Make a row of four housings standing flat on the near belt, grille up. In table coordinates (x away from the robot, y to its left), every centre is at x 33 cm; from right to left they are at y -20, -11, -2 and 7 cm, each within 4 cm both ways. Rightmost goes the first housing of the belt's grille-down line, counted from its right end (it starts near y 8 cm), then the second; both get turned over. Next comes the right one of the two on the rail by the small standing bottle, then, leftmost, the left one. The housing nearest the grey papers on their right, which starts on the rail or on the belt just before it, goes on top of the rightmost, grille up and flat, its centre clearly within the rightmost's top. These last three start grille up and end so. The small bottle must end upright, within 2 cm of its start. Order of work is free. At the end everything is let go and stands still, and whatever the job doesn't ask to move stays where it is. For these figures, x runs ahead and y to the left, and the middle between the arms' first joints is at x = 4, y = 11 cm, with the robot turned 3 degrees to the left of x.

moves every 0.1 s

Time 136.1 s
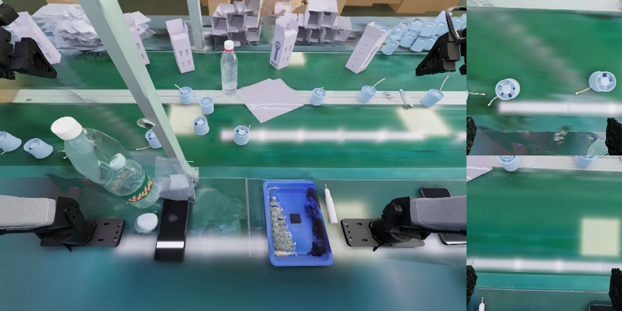C559 R612567343502588548600498501094 L390570341502590544600498501094

R499498506503502500486
R498497512506505499486
R480503518510504500493
R461509522513501500500
R442514520515497501500
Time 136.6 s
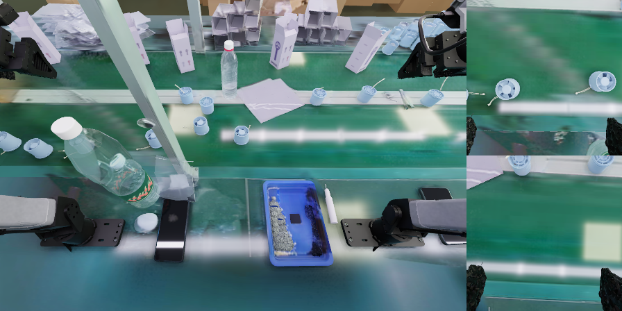C559 R602572346499586551600498504081 L390570341502590544600498501094

R434512521518496502500
R430512523520494504500
R429512525520494506500
R428512525521493507500
R425510525522492508500
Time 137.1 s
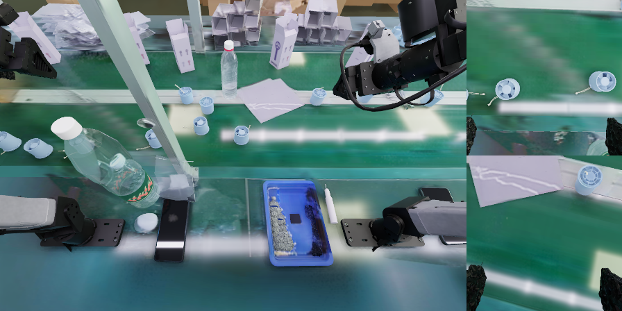C559 R571585349486579560597499524081 L390570341502590544600498501094

R423510523522491510500
R422511524522489511500
R421513522522488513500
R420513520523486514500
R421510515524483516500
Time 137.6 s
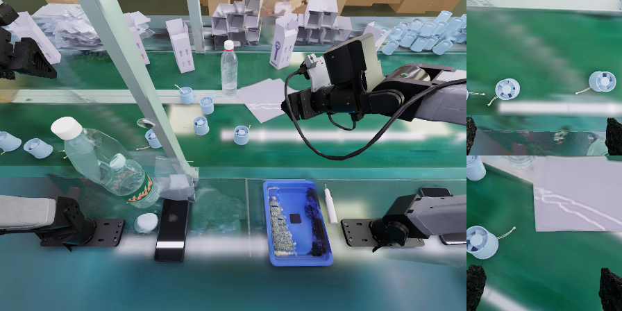C559 R540599351466566567589501545081 L390570341502590544600498501094

R421507512526481518500
R429508505526478519500
R433509498525475519500
R451518491520476515500
R465524487515478512500
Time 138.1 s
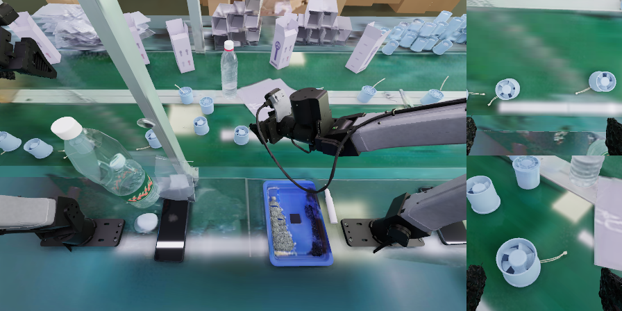C559 R520617350443550565575501566081 L390570341502590544600498501094

R481523487509484507500
R490520489505489503500
R492503495505493504500
R492494498505495504500
R493492499504497504500
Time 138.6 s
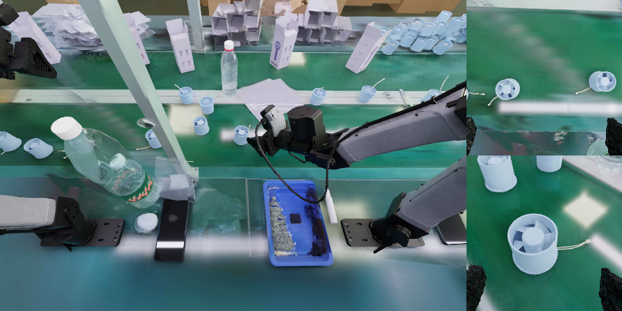C559 R518626346436549560569500573081 L390570341502590544600498501094

R494493499504497503500
R495494499503497503500
R495495499503497503500
R497497499502498502500
R498499499
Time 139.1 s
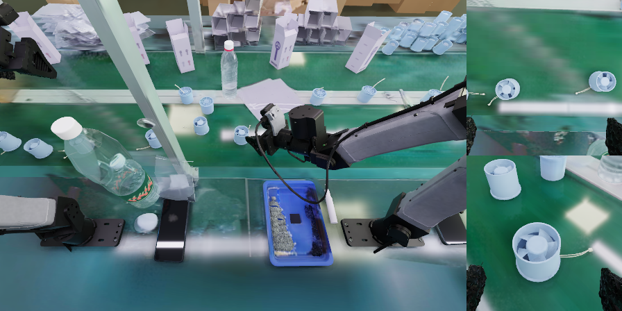C559 R517624347434546560567500574081 L390570341502590544600498501094

hold
hold
hold
hold
hold
R495500502501500501500
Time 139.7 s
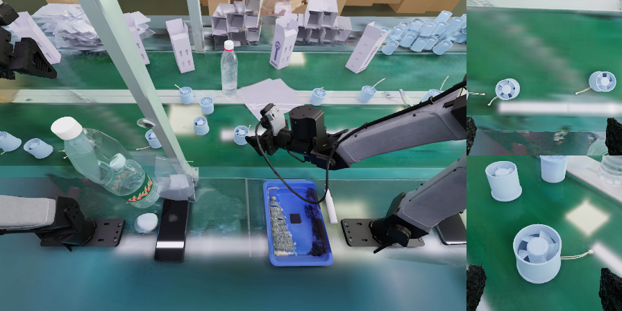C559 R517624347434545560567500574081 L390570341502590544600498501094

R490498505503501503500
R481511512502500502500
R473520520
R471520526501501502500
R471512526502501503500
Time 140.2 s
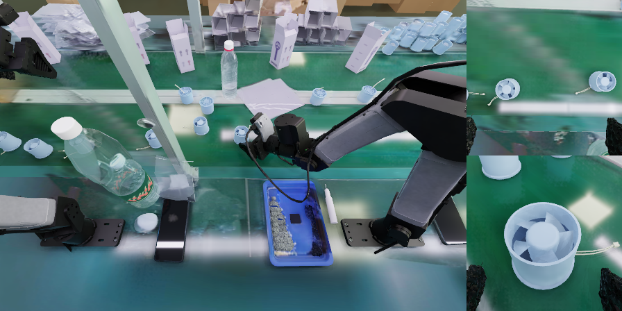C559 R511637350435550557566500575081 L390570341502590544600498501094

R477500522503502504500
R482496518503502504500
R488493512503502503500
R491491509502501503500
R493489508502501503500
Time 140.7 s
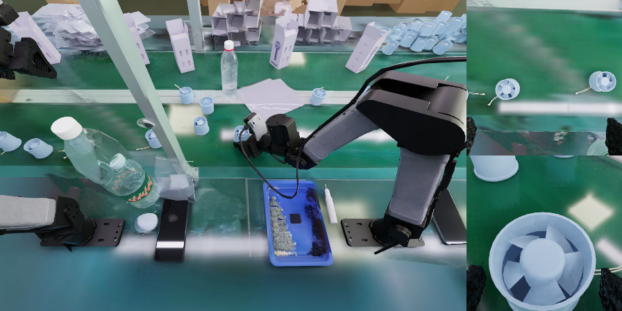C559 R507640353434549557566500575081 L390570341502590544600498501094

R493489509503502503500
R493489509503502503500
R493489509502502503500
R494491507502501502500
R497496504
hold
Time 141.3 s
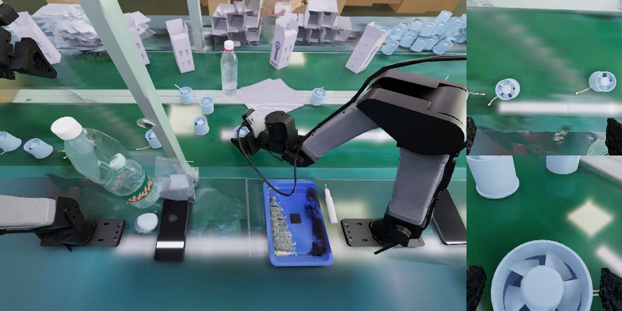C559 R505637354433545558566500575081 L390570341502590544600498501094

hold
hold
hold
hold
R500500500500500500460
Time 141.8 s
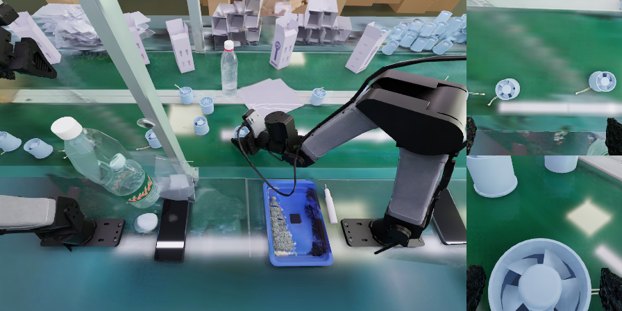C559 R505637355433546559566500575071 L390570341502590544600498501094

R500500500500500500460
R500500500500500500460
R500500500500500500460
R500500500500500500460
R500500500500500500460
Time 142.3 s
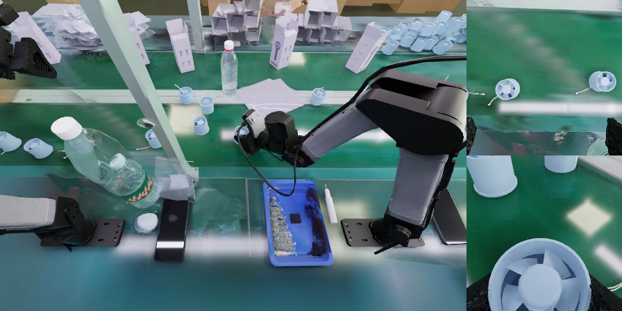C559 R505637355433546559566500575050 L390570341502590544600498501094

R504502495496499497490
R509504491493499493490
R527505480484498482490
R545507469474498472490
R556509464468497465490
R560513463466496463490
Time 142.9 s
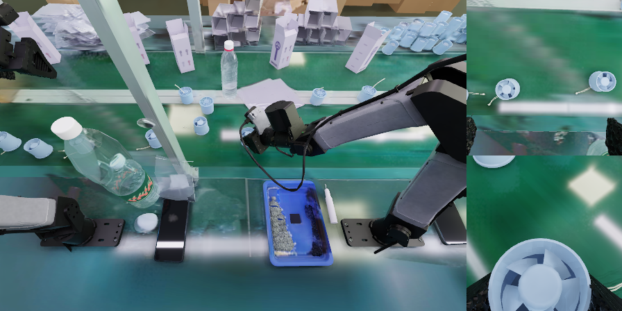C559 R513635350444567549566499575050 L390570341502590544600498501094

R567509463464496461490
R574502457462495459490
R579491453460495459490
R582482449460495459490
R586481446458495457490
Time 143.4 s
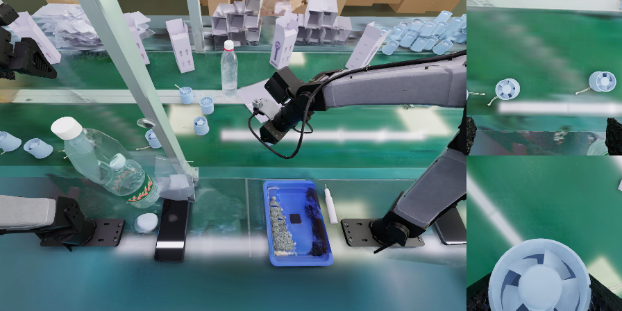C559 R531629347477595521565498576050 L390570341502590544600498501094

R591485443455496454490
R589493445453496452490
R586492448454497452490
R571493458460497459490
R558491467466497465490
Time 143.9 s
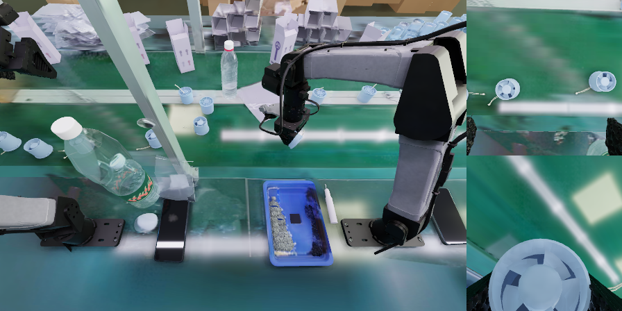C559 R549630342520597485563499578050 L390570341502590544600498501094

R549495471472498473490
R543498473476498478490
R541496469478499482490
R537493468480500485490
R532488469482500487490
